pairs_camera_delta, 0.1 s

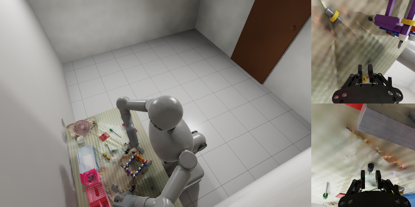R -278 457 1643, -36 50 79, -23 77 -60, 22. L -172 680 1329, 17 25 95, 37 -91 17, 12. Camera 1615, 0 -61 -79

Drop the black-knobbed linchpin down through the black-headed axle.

R: position x=-5 y=+6 z=+8 rotation rx=-0.1 ry=+0.7 rz=+0.8 grip=-1 | L: rotation rx=+0.0 ry=+0.0 rz=-0.1 grip=-1
